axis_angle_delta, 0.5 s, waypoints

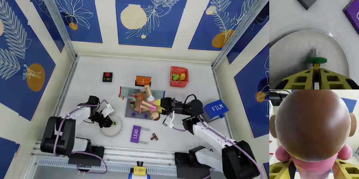R 207 -47 281, 4 99 10, -15 -9 98, 45. L 177 184 30, 0 -64 -77, -72 -54 45, 5. Camera -119 40 946, 52 2 -85, 7 -100 2

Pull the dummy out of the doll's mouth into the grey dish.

right position: 0.0 0.0 0.0; rotation: 0.10 0.99 0.01 0.5; gripper: 3.0
left gripper: 2.2
